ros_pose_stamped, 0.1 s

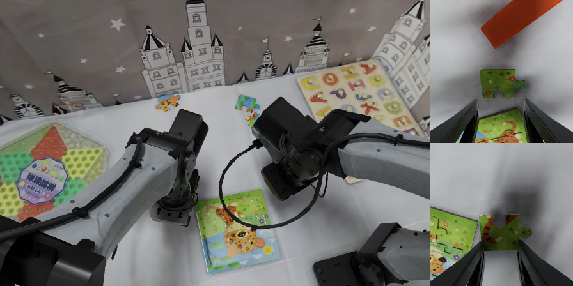R 195 -119 44, 13 6 -99, 29 -96 -2, 38. L 200 90 31, -2 0 -100, 90 -43 -2, 51. Camera 7 67 684, 43 -11 -90, -25 -97 0
right_pose: {position: {x: 0.1947, y: -0.1187, z: 0.0437}, orientation: {x: -0.986, y: -0.147, z: -0.070, w: 0.022}}
right_gripper: {position: 0.0379}
left_pose: {position: {x: 0.1998, y: 0.0898, z: 0.0312}, orientation: {x: -0.846, y: -0.533, z: 0.006, w: 0.007}}
left_gripper: {position: 0.0505}

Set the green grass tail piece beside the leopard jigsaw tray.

right_pose: {position: {x: 0.1995, y: -0.1223, z: 0.0362}, orientation: {x: -0.992, y: -0.089, z: -0.093, w: 0.008}}
right_gripper: {position: 0.0261}
left_pose: {position: {x: 0.1998, y: 0.0897, z: 0.0312}, orientation: {x: -0.847, y: -0.532, z: 0.007, w: 0.007}}
left_gripper: {position: 0.0504}
